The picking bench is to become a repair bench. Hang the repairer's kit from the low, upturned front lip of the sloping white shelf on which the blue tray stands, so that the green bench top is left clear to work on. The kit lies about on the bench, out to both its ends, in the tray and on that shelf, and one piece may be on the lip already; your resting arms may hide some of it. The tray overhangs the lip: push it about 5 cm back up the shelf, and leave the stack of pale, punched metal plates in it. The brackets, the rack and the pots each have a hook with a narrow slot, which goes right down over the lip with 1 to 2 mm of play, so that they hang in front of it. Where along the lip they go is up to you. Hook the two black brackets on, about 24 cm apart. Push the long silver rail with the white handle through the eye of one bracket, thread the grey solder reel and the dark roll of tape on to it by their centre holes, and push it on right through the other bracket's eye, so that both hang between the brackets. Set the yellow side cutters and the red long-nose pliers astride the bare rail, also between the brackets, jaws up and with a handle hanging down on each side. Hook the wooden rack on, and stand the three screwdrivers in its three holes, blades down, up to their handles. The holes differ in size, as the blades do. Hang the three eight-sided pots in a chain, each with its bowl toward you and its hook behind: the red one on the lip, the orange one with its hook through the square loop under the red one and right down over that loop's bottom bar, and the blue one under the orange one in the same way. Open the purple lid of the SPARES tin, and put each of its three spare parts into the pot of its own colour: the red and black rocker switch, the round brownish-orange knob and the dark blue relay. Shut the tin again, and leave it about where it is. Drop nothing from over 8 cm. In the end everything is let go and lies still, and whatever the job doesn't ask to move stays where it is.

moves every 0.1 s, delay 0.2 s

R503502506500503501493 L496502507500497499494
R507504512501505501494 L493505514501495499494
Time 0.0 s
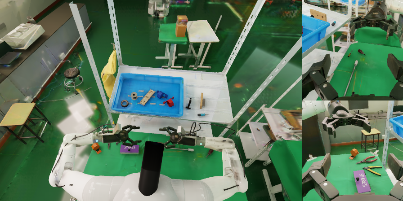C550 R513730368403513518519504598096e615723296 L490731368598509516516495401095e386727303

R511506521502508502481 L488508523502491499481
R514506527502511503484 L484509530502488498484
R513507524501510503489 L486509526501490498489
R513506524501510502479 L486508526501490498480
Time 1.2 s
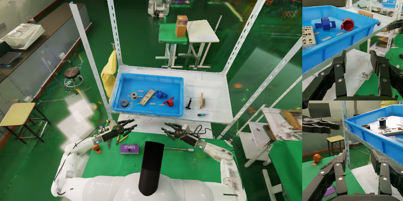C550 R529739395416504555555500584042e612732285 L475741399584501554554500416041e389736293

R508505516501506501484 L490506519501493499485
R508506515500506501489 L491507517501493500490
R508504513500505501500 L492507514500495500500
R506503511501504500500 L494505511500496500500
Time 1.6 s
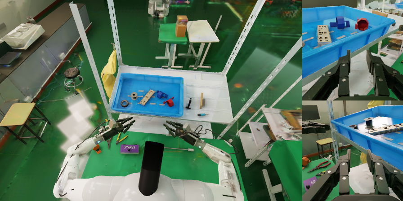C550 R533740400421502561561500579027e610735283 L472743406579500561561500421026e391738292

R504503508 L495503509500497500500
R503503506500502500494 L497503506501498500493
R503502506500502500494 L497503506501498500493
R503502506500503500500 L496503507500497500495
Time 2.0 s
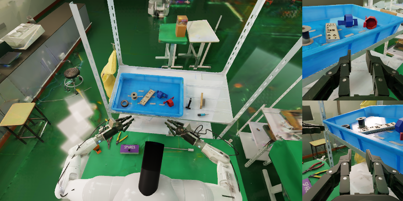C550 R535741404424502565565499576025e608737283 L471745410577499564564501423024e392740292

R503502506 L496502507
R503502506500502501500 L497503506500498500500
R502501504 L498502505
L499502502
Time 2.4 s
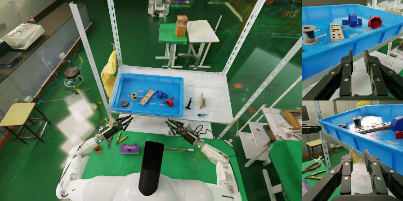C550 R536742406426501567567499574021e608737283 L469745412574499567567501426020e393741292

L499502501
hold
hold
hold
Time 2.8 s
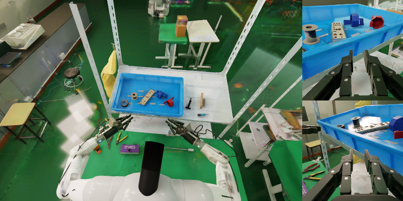C550 R536742406426501567567500574021e607738283 L469746413574499567567500426020e394741292

hold
R501500503 L500500503
R501499506 L501499506
R500498509 L501498509
R499499511 L501498511
R500499511 L501498511
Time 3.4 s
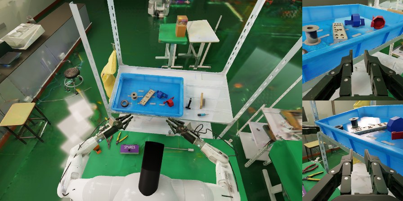C550 R537742409426501568568500574021e607738285 L469745415574499567567501426020e394741294

R500499510 L502499510
R499499508 L502499509
R499499507 L502499508
R500499508 L500498509
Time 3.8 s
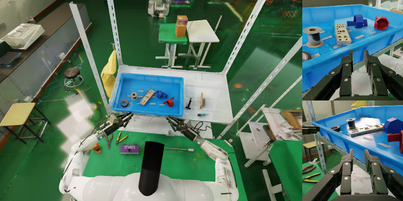C550 R537741413426501568568500574021e607737289 L470744419574499567567501426020e395741299

R501498509 L500498510
R501498509 L500498510
R500499509 L500498510
R500499509 L500498509
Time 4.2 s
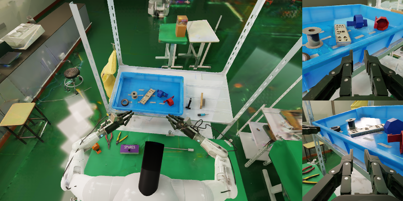C550 R537740416426501567567500574020e606737293 L471744422574499567567501426019e396740302

R501499509 L500498509
R501498509 L500498510
R501498509 L499498510
R500499508 L499498509
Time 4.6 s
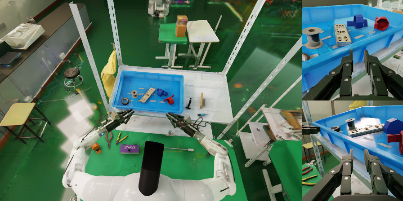C550 R538740420426501567567500574020e605736297 L471743426574499567567501426019e397740305

R500499508 L500498509
R500499505 L500499507
R501499505 L500499506
R501500507 L499499507
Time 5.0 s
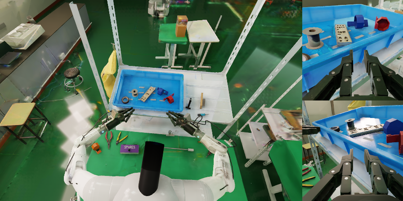C550 R538739422426501567567500574020e605735300 L471743429574499567567501426019e398739309

R500500505 L499499506
R500500503 L499499504
R500500503 L500499504
R500500502 L499499503
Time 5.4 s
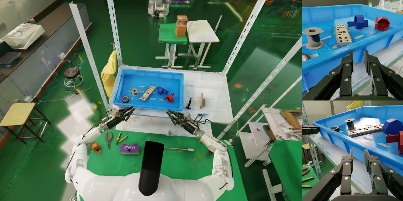C550 R538739424426501567567500574020e604735302 L471742430574499567567501426019e399739310

L499500502
hold
hold
hold
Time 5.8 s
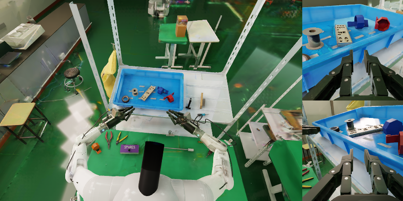C550 R538739425426501567567500574020e604735301 L472742431574499567567501426019e399739310

hold
R500501494 L499501496
R499502488 L498502490
R499504477 L497504477
R499504469 L496505468
R500500475497498497511 L493506459499501499500
R501493484495496495511 L490505453499502498500
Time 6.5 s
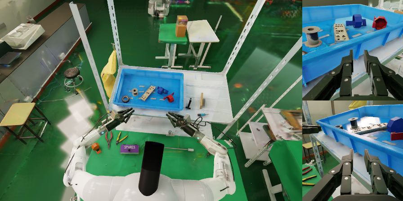C550 R537741416426501567567500574020e607734296 L470744423574499567567501426019e396740302

R505484498493495491525 L486503445499504498500
R505482507490493489520 L484502440499505497500
R508475513490495487521 L483500442498504497500
R508477513489497486512 L484500444497504497500
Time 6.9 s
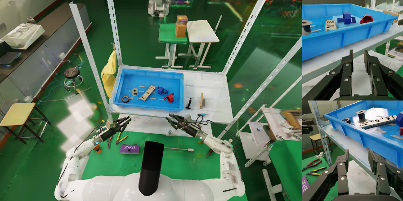C550 R538735414422516560562503579045e613723297 L464745402577497564564498423019e391739287

R508479515489499485507 L489499458498503498500
R507480517489501484500 L492500472
R506486525490505483500 L497500486
R507493532490509482500 L501498494
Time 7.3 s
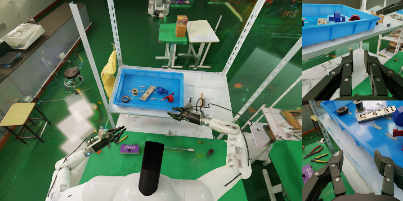C550 R541727421427542554562507578056e614702314 L458745386578497562562494422019e388736276

R507499540491513482500 L501498498
R507501545492515481500 L501498499
R507503545495516481500 L501499499
R506502544497517483500 L501499499
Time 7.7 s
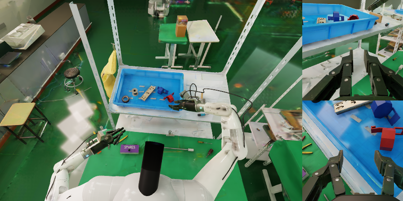C550 R545726437451566557577501564056e603683330 L458745385579497562562494421019e387735274

R504502533499512487500 L501499498
R502501522500508491500 L501499498
R502502511500504496500 L501499498
R499501503 L501499499
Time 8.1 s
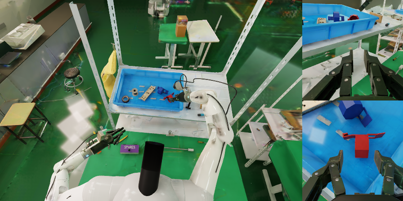C550 R548727451476575562587488548056e588672340 L458745385579497562562494421019e387735274

L501499499
L501499499
L501499499
L501499499
hold
R500506502
R499512505
R498517508
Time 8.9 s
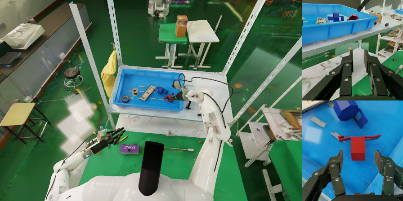C550 R547728452477575562587487548056e585672341 L458745384579497562561494421019e387735274

R497518508
R497517507499500499500
R498510504
R498507503
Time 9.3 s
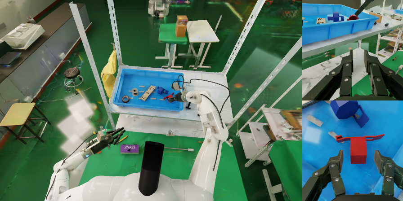C550 R547735455477575562587487548056e584675343 L458745384579497562561494421019e387735274

R499508504
R499509504
R498507503
R499506503
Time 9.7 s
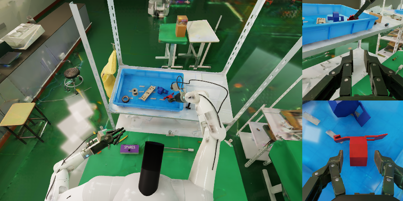C550 R547738457478575562587487548056e583676344 L458745384579497562561494421019e387735274

R499507503
R499507503
R499505502
R499502501500500500460
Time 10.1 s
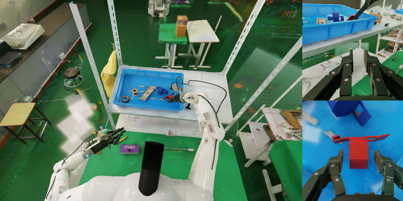C550 R546740458477575562587487548056e582677344 L458745384579497562561494421019e387735274

R499501500500500500460
R499501500500500500460
R500501500500500500470
R500501500500500499470
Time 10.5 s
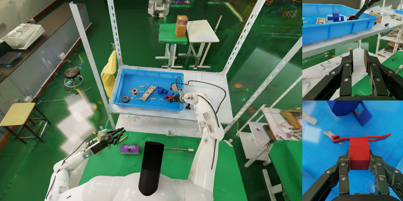C550 R546741458477575562587487548031e582678344 L458745384579497562561494421019e387735274

R500500500500500499470
hold
hold
hold
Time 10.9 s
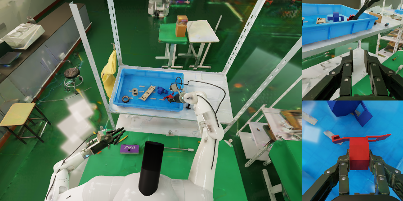C550 R546741458478576562587486547031e582677344 L458745384579497562561494421019e387735274

hold
R500495497
R500490495
R495479489500499503490
R491472483499499505490
R478470472496497513490
R466473462494496519490
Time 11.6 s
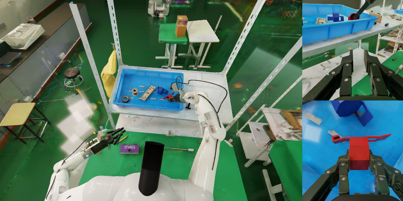C550 R545734454476576561587489548031e585676343 L458745384579497562561494421019e387735274

R460478454493495525490
R454479450492493528490
R456483449491492528490
R453481450491491529490
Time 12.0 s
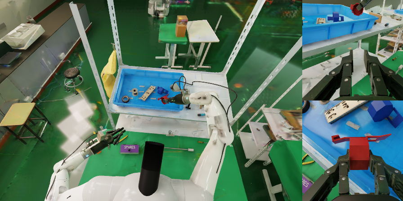C550 R528725436447568551581523554031e593679338 L458745384579497562561494421019e387735274

R456492456491493528490
R457502462491494528490e516548485
R460515470490496526490
R462521477489499526490
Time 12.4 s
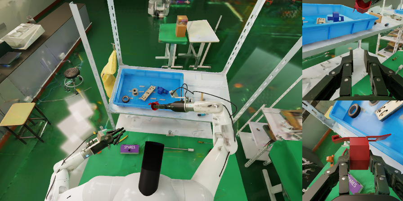C550 R509722419419545537558558557031e600695332 L458745384579497562561494421019e387735274

R462525479489500524490
R461524479488501524490
R462523479488502523490
R463524480487503522490
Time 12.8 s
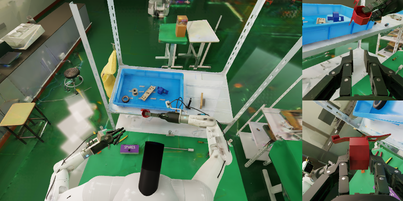C550 R493733410407520532533582547031e599719324 L458745384579497562561494421019e387735274

R461525487487506520490
R459526492486508518490
R456529505486512514490
R454533516485515511490
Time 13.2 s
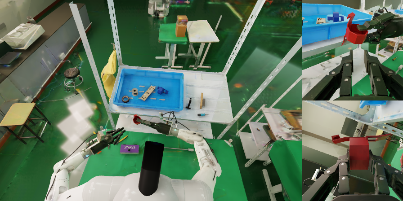C550 R477746404407499537511595530031e588740314 L458745384579497562561494421019e387735274

R453535521485516508490
R453536522484516506490
R465525517488512503490
R477516511491508501490e483503503
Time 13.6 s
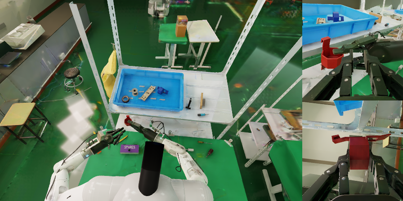C550 R459761413418498558503600506031e572753306 L458745384579497562561494421019e387735274

R491506508496504501490e495499504
R497500503
R501499502
R501498501
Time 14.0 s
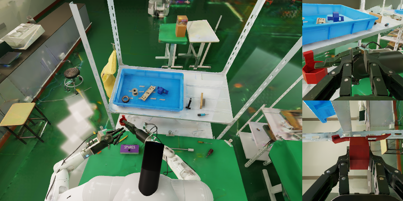C550 R453765415422502563502600499031e565755306 L458745384579497562561494421019e387735274

R501498501
R501498501
R501498501
R501498501
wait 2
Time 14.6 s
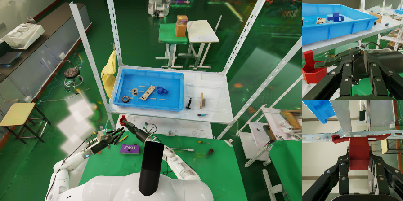C550 R453765415422501563501600499031e565755306 L458745384579497562561494421019e387735274

hold
R501500503
R500500506
R500499510500499501490
R499497512
R500497512e499493514
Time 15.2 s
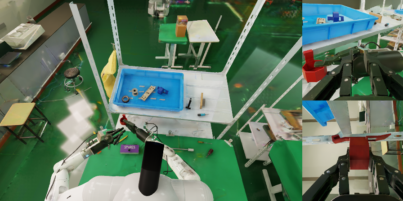C550 R453765418422501562501600499031e565754308 L458745384579497562561494421019e387735274

R498497509500499501490e500493513
R500500507
R500500506
R499501504
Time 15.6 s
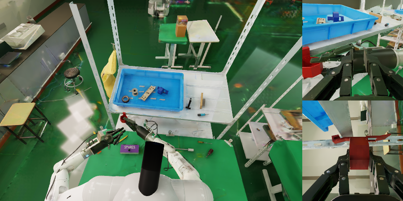C550 R454765422422501562500600498031e564753312 L458745384579497561561494421019e387735274

R499504503
R499506502
R500506502
R500504501
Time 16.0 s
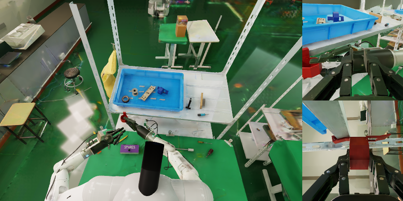C550 R454766423421500562500600499031e563752313 L458745384579497561561494421019e387735274

R500503501
R500503501
R500502501
R500502500
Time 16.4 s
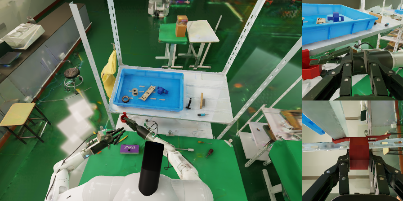C550 R454767423421500562499600499031e562752314 L458745384579497561561494421019e387735274

R500502500
R500502501
R500502501
R500502500
